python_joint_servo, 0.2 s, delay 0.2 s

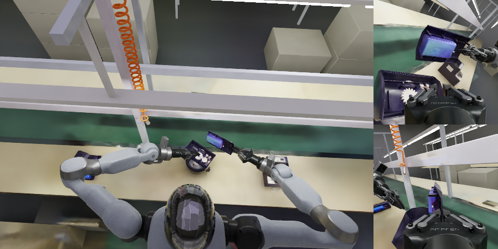R joints -119 -4 51 105 83 17 -37, 460 -233 286, 55 81 -18, 80 -58 -16, 5. L joints -12 -30 73 -114 -108 16 8, 423 -48 250, 23 -88 -42, -69 -45 57, 14. Camera -87 14 1412, 52 1 -86, 5 -100 2
right.servo_j([-2.082, -0.066, 0.884, 1.831, 1.451, 0.304, -0.648])
right.gripper.move(0.005)
left.servo_j([-0.210, -0.530, 1.274, -1.984, -1.882, 0.274, 0.144])
left.gripper.move(0.014)

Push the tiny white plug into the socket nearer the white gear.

right.servo_j([-2.209, -0.252, 0.902, 1.826, 1.605, 0.411, -0.584])
right.gripper.move(0.000)
left.servo_j([0.054, -0.571, 1.096, -2.119, -2.515, -0.120, -0.112])
left.gripper.move(0.013)
